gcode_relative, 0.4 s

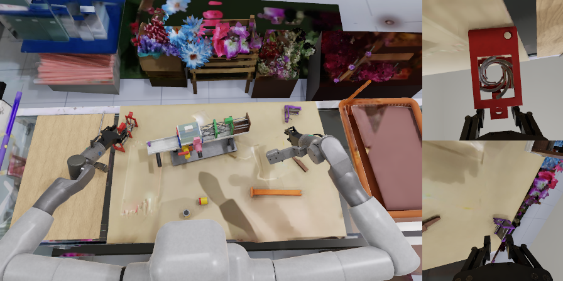R 478 -344 148, 56 12 -82, 71 43 56, 22. L 556 322 96, 80 -31 -51, 37 93 1, 42. Camera 41 -40 1125, 40 -1 -92, -3 -100 -1

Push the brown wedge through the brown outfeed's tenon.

T1 G91 G1 X-30.9 Y-12.2 Z-17.8 A9.8 B6.9 C-11.1 S23.0
T2 G91 G1 X0.0 Y0.0 Z0.0 A0.0 B0.0 C0.0 S42.6
